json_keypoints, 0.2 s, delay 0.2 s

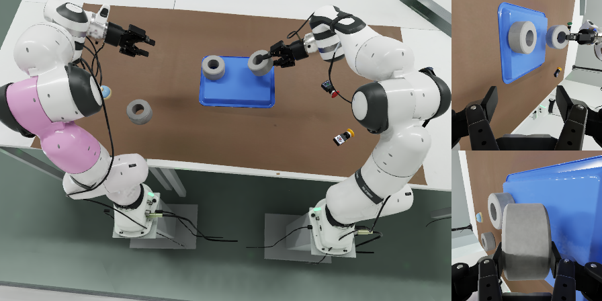R 573 -97 118, -3 83 -55, 0 -55 -83, 52. L 514 366 211, 5 -85 -53, 4 -53 85, 72. Camera -214 19 1117, 35 2 -94, 9 -100 1
{"right": {"points": [576.9, -196.5, 184.8, 573.5, -76.7, 148.3, 573.3, -116.5, 88.5]}, "left": {"points": [507.3, 467.5, 274.7, 515.6, 341.7, 250.2, 512.1, 389.9, 172.4]}}

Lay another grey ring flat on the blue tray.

{"right": {"points": [584.3, -190.1, 162.8, 577.0, -80.3, 112.6, 578.0, -96.8, 86.0]}, "left": {"points": [507.1, 467.4, 274.6, 515.5, 341.6, 250.3, 512.0, 389.8, 172.4]}}
